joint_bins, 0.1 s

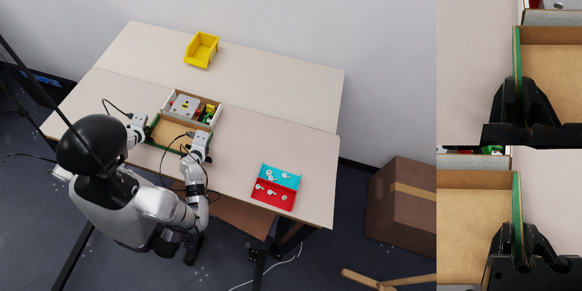R joints -17 -22 17 -21 51 49 -44, 323 -109 17, 77 3 -64, 3 -100 0, 14. L joints -19 30 -18 -24 -68 49 56, 317 125 22, 79 2 -61, 3 -100 1, 9. Camera -145 -360 937, 46 19 -86, 38 -92 0

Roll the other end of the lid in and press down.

128 127 128 128 128 127 129 80 128 128 128 128 128 128 128 0
